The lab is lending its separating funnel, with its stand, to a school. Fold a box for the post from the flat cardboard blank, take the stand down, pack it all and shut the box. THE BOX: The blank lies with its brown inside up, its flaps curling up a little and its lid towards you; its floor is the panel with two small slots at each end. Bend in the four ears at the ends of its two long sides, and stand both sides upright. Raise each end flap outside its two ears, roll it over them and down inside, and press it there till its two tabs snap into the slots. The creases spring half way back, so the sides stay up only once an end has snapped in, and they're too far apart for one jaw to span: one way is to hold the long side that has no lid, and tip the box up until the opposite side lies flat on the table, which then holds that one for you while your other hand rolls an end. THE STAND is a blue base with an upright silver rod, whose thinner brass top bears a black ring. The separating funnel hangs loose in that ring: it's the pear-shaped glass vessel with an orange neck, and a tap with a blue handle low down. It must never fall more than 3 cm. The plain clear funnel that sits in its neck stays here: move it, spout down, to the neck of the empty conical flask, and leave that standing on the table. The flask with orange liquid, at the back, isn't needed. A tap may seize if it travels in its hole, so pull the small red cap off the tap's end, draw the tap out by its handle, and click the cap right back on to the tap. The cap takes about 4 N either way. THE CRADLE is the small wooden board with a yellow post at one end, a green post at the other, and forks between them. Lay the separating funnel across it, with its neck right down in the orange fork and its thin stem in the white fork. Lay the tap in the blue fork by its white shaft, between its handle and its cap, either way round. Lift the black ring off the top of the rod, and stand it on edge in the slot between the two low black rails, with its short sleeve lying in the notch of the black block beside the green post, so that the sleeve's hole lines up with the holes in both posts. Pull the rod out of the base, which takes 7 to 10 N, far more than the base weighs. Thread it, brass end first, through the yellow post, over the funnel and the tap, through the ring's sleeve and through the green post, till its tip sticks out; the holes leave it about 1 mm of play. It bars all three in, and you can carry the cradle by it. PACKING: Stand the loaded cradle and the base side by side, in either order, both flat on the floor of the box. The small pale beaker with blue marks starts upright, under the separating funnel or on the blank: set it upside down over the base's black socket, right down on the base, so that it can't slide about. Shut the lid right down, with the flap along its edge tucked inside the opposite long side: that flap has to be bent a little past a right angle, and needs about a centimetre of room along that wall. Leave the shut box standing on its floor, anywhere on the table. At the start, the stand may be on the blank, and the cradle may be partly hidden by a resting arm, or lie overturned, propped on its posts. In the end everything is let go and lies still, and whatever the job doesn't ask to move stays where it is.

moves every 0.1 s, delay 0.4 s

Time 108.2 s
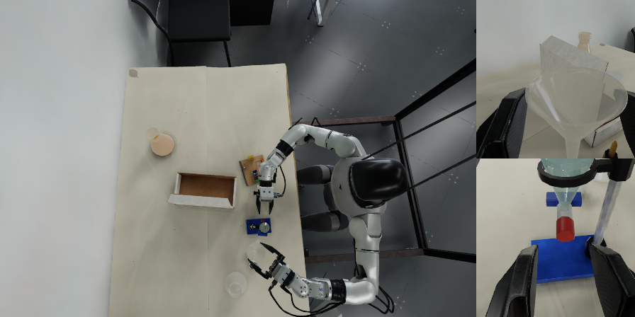C576 R525767256498535406400501503035e558740331 L511725224419502559559499581059e596723197

L482502463499477500490
L482502463499477500490
L483505463499477499490
L484505465499479498490
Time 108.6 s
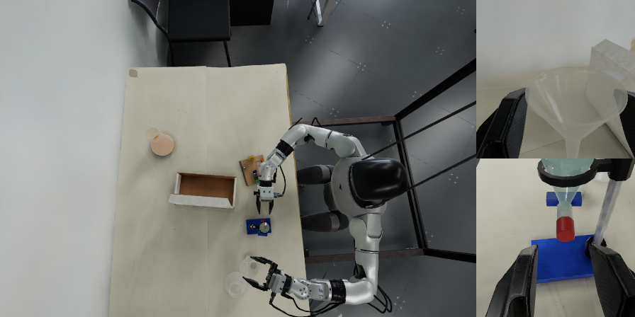C576 R525767256498535406400501503035e558740331 L505725211406501535535498594059e595725197

L487506469498481498490
L489506475498485498490
L493510483498489499490
L495511489499493499490
